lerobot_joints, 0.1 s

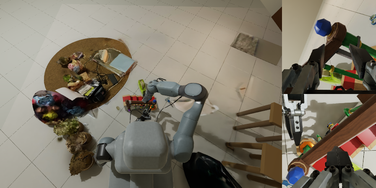R joints 49 70 -106 93 27 8 -45, 447 -33 334, -5 19 -98, 50 85 14, 0. L joints 75 -71 14 -96 54 7 -10, 397 -98 252, 80 -57 -18, -41 -32 -85, 38. Camera 27 25 1453, 41 -1 -91, 0 -100 2
{"right_j1.pos": 48.7, "right_j2.pos": 70.3, "right_j3.pos": -105.9, "right_j4.pos": 92.7, "right_j5.pos": 26.8, "right_j6.pos": 7.7, "right_j7.pos": -45.0, "right_grip.pos": 0, "left_j1.pos": 75.1, "left_j2.pos": -71.1, "left_j3.pos": 14.2, "left_j4.pos": -96.4, "left_j5.pos": 53.7, "left_j6.pos": 6.6, "left_j7.pos": -10.1, "left_grip.pos": 38}

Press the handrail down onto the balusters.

{"right_j1.pos": 49.6, "right_j2.pos": 69.7, "right_j3.pos": -105.6, "right_j4.pos": 93.3, "right_j5.pos": 27.2, "right_j6.pos": 7.9, "right_j7.pos": -45.4, "right_grip.pos": 0, "left_j1.pos": 75.1, "left_j2.pos": -71.1, "left_j3.pos": 14.2, "left_j4.pos": -96.4, "left_j5.pos": 53.7, "left_j6.pos": 6.6, "left_j7.pos": -10.1, "left_grip.pos": 38}
